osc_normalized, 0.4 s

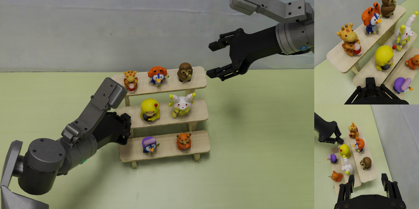R 564 -57 224, 13 76 -64, 98 -17 0, 56. L 499 123 108, 61 -51 -61, -65 -76 -1, 0. Camera 121 75 905, 46 -2 -89, -4 -100 0

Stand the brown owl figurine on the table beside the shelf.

[0.015, 0.160, -0.155, 0.000, 0.000, 0.000, -0.52, -0.003, 0.001, -0.005, 0.000, 0.000, 0.000, 1.00]
